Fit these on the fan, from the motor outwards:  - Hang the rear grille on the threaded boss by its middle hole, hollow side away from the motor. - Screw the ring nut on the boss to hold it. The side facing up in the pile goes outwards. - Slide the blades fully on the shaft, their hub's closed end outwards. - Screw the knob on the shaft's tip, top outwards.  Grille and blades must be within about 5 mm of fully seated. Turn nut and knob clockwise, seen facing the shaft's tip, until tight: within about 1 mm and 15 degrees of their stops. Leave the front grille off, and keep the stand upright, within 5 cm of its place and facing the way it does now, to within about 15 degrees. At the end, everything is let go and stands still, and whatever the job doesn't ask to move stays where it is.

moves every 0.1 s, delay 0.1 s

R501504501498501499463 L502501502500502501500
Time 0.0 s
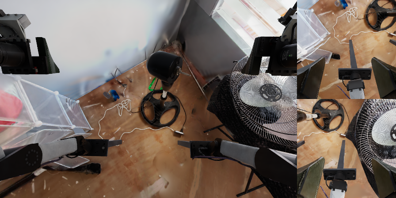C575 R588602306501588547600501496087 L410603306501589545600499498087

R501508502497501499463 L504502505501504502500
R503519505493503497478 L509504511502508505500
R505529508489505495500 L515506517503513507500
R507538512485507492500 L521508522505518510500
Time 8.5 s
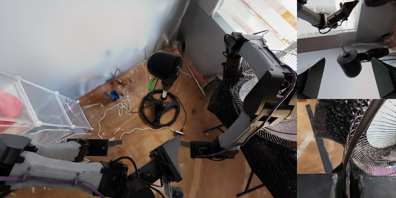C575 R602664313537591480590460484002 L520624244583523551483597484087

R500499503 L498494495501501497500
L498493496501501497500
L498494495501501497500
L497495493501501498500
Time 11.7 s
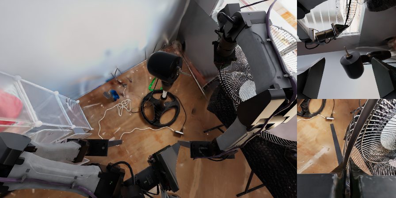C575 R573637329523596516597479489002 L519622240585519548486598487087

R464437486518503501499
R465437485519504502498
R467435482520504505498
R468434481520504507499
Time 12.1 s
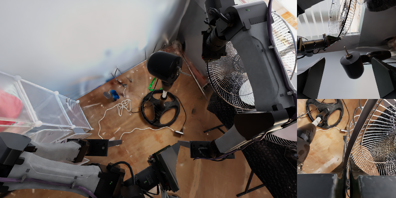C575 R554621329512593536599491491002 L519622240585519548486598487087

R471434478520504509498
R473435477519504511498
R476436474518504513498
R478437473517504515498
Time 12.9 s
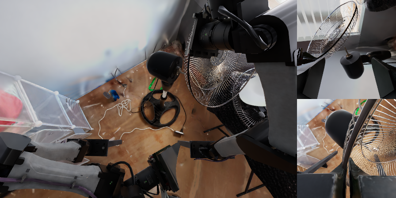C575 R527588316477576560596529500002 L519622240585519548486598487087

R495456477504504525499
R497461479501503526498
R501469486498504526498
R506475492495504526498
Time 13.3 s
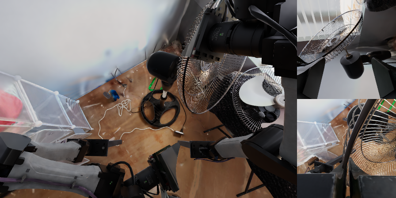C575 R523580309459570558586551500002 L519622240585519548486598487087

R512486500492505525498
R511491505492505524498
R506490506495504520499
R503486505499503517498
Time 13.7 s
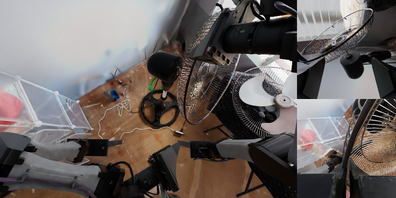C575 R529583309450571549575564485002 L519622240585519548486598487087

R502482505502502515498
R505483505502503514498
R507485505501504513498
R506485504502504510498
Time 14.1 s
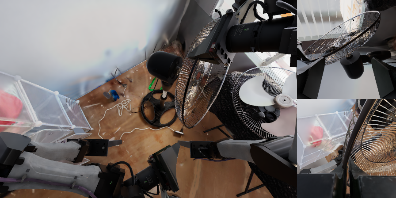C575 R530584310443568545569570481002 L519622240585519548486598487087

R505486503502503510498
R506486503502503510498
R505487502503504508498
R504486502504504506498
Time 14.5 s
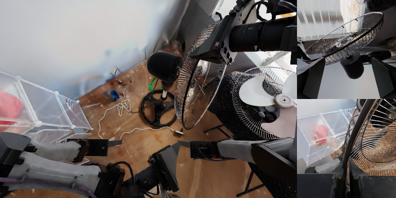C575 R531585311440567543565573478002 L519622240585519548486598487087

R502484500505503505498
R502482500506503505498
R502483500505503505498
R503483500505503505498
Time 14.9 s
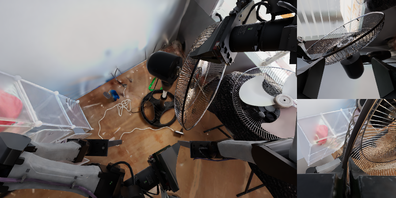C575 R531585310439566544564573478002 L519622240585519548486598487087

R503485501505503504498
R502490502503502503498
R500496502
R500500503
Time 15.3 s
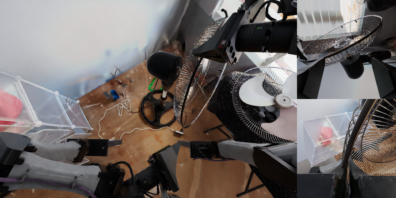C575 R532581310438562548561577480002 L519622240585519548486598487087

R500501502
R500502502
R500502502
R500502502
R500502502
R500502502
R500502501
R500502501
R500502501
R496502501
R493502501499498500498
R484505505
R478507508499497501499
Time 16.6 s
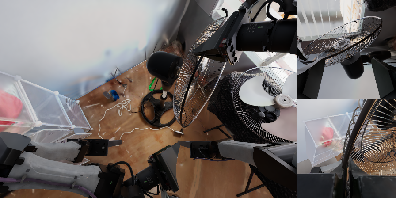C575 R531581310437562548560577480002 L519622240585519548486598487087

R479507508499497501498
R481509511
R484510513
R484510512
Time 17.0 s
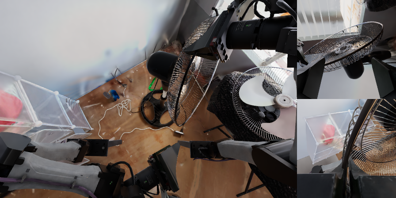C575 R525581312434560545559578482002 L519622240585519548486598487087

R486510512
R489509511
R491508510499502498499
R491509509499502498498
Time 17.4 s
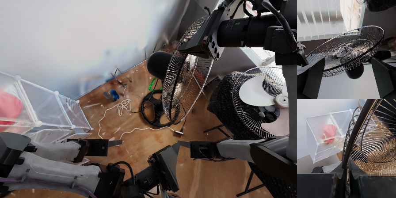C575 R522583314434560545559579482002 L519622240585519548486598487087

R491509509500502497498
R490508509
R493508508
R495507507
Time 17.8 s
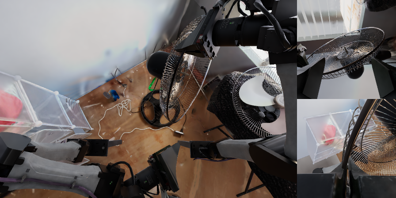C575 R519583315434560545559578482002 L519622240585519548486598487087

R497506506
R497506505
R497506505
R497506504
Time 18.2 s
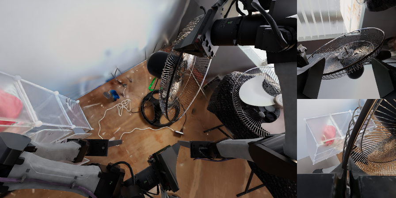C575 R519584316435561546560578482002 L519622240585519548486598487087

R498505504
R499504503
R500502502
hold
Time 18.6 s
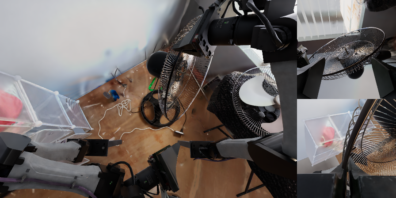C575 R519585317436562546561577481002 L519622240585519548486598487087

hold
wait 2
R497502501
R494505502
R493506504
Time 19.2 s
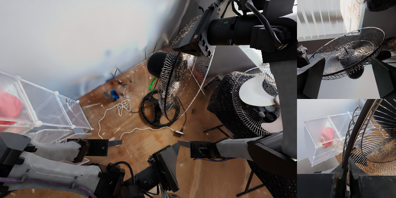C575 R518585317436562546561577481002 L519622240585519548486598487087

R493505505
R495503505
R496502505
R497502504
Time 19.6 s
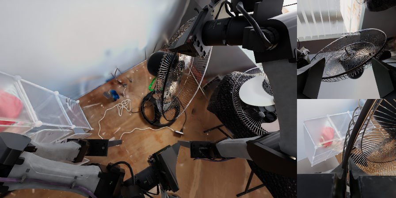C575 R516587318436562546561577481002 L519622240585519548486598487087

R498503504
R498504503
R498504503
R498503503
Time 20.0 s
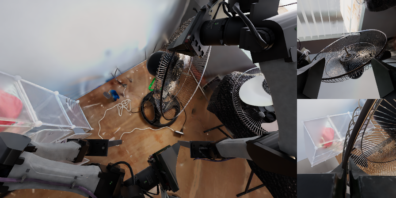C575 R515588319436562546561577481002 L519622240585519548485598487087

R497502503
R496502504
R495503504
R497503503
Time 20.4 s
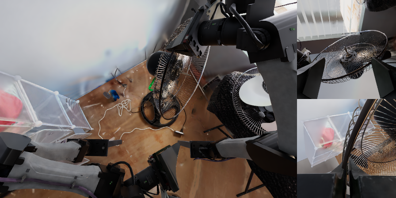C575 R514589320436562546561577481002 L519622240585519548485598487087

R499502502
hold
hold
hold
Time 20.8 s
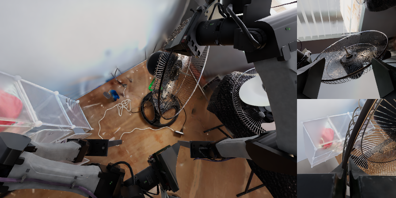C575 R514589320436562546561577481002 L519622240585519548485598487087

hold
R500499501500500501540
R500499501500500501540
R500501500500500501532
R502505496497500499505
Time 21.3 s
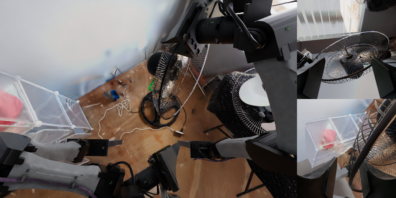C575 R513587322435559548560579484043 L519622240585519548485598487087

R502506494496500499500
R503504493496500499500
R503504494496500499500
R502504494496500499500
R506501491497500499500
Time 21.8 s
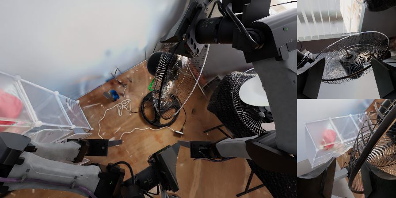C575 R513588321436560548560578483045 L519622240585519549485598487087

R509497490
R519489485
R528480479
R539477480500502500518
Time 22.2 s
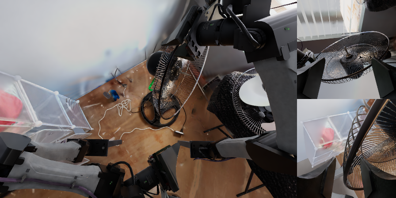C575 R517590319437563545560576477045 L519622240585519548485598487087

R543476481501504499518
R542489491498507498512
R540502501495510497500
R529507504495508497500
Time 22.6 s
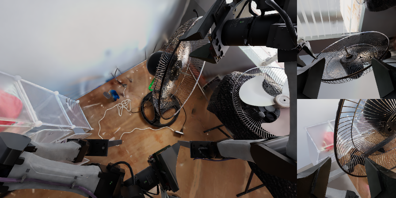C575 R531585318442564550558576470063 L519622240585519549485598487087

R527512509495510496500
R529517515494512496500
R531521518493514495500
R536527521490517495500
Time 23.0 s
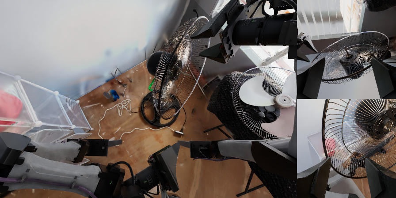C575 R539587320448567553555574461063 L519622240585519549485598487087

R537530522489518495500
R536531522489517495500
R538534521488518495500
R540534520488518495500
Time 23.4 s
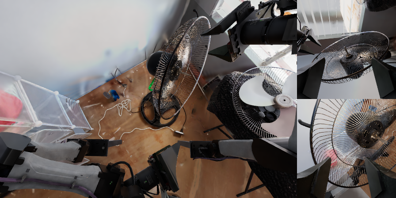C575 R549593325459572555550569447063 L519622240585519548485598487087

R539532518488518495500
R541532516488518495500
R542534514488519495500
R541533511488518496500
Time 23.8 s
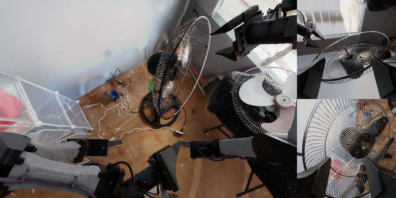C575 R559599329468577555543564436063 L519622240585519549485598487087

R543533510488519496500
R545533509488519496500
R543533508488518496500
R545534506488518496500
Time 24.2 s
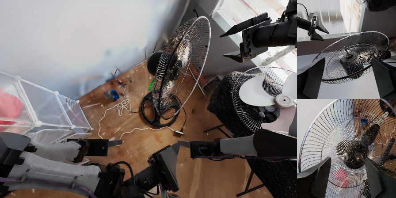C575 R572607330480583552530556423063 L519622240585519548485598487087

R545534503488518496500
R544532502488518496500
R545532500488518496500
R546533498488518496500
